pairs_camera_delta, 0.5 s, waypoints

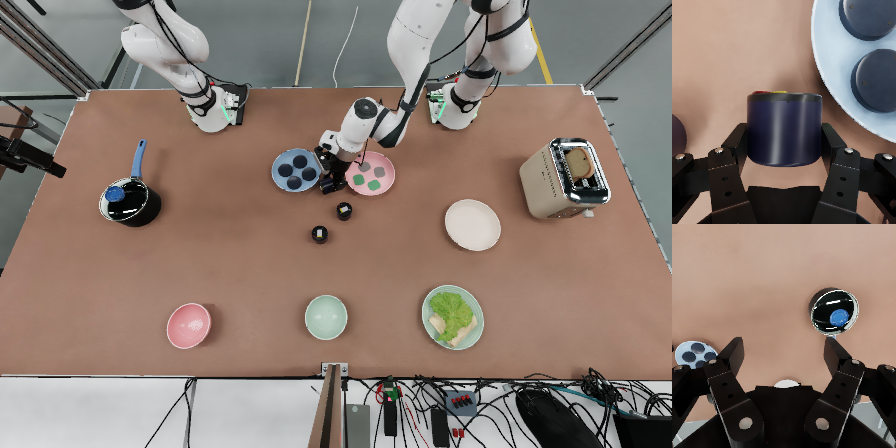R -597 -109 531, 0 29 96, -99 -13 4, 80. L -25 -155 1009, -31 46 83, -42 -85 32, 58. Camera 940, -1 -33 -94

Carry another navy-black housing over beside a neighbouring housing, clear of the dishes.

R: position x=+125 y=-43 z=+99 rotation rx=+0.8 ry=-0.5 rz=-1.5 grip=-1 | L: position x=+66 y=+31 z=-124 rotation rx=+0.7 ry=+6.1 rz=+16.6 grip=-24
